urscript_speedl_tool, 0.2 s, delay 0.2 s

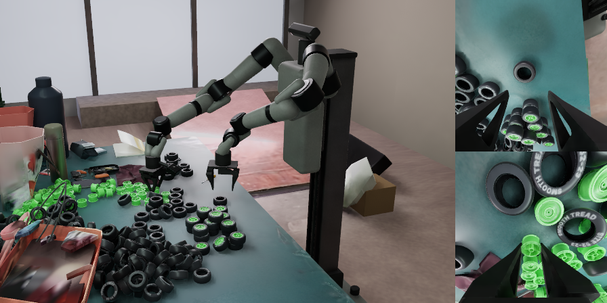R -278 806 1799, 1 100 0, -42 0 -91, 32. L -17 750 1686, -1 100 0, 100 1 -9, 66. Camera 827, 0 34 94, 100 0 0

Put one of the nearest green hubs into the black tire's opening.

speedl(in_tool([0.000, -0.003, 0.000, 0.00, 0.00, 0.00]), a=5) # right
rq_move(185) # right
speedl(in_tool([-0.072, 0.051, -0.039, 0.01, -0.01, 0.00]), a=5) # left
rq_move(63) # left
